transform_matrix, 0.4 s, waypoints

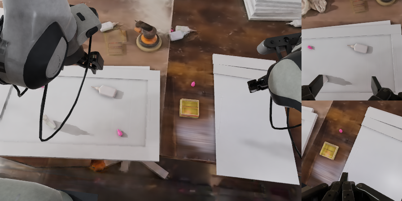R 402 -286 264, 25 16 -95, 39 -92 -5, 0. L 371 231 309, 24 4 -97, 3 -100 -4, 88. Camera 2 11 865, 47 1 -88, 11 -99 4
right matrix: 0.887 0.388 0.250 0.402 0.357 -0.920 0.160 -0.286 0.292 -0.053 -0.955 0.264; gripper: 0.000
left matrix: 0.970 0.025 0.243 0.371 0.015 -0.999 0.044 0.231 0.244 -0.039 -0.969 0.309; gripper: 0.088

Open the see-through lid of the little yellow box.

right matrix: 0.612 0.780 0.131 0.437 0.680 -0.603 0.417 -0.243 0.404 -0.166 -0.900 0.156
left matrix: 0.998 0.034 -0.049 0.412 0.036 -0.999 0.031 0.077 -0.048 -0.033 -0.998 0.222
